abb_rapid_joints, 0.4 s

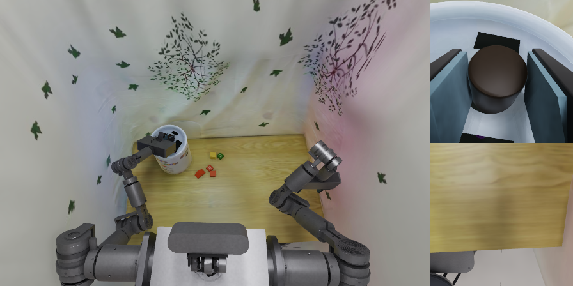R joints -52 107 121 -116 133 -133 125, 319 -411 231, 0 -1 -100, 2 -100 1, 82. L joints 52 100 68 88 -15 -82 -148, 559 232 237, 73 -35 -59, -33 -93 15, 28. Camera -19 -18 1266, 48 2 -88, 3 -100 -1
T_ROB_R: MoveAbsJ [-52.1,107.1,121.2,-116.0,133.3,-133.4,125.3], vmax, fine, tool0;
T_ROB_R: g_MoveTo 82.0;
T_ROB_L: MoveAbsJ [51.7,99.8,68.2,88.4,-14.9,-81.5,-148.3], vmax, fine, tool0;
T_ROB_L: g_MoveTo 28.1;

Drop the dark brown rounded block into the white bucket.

T_ROB_L: g_MoveTo 39.9;
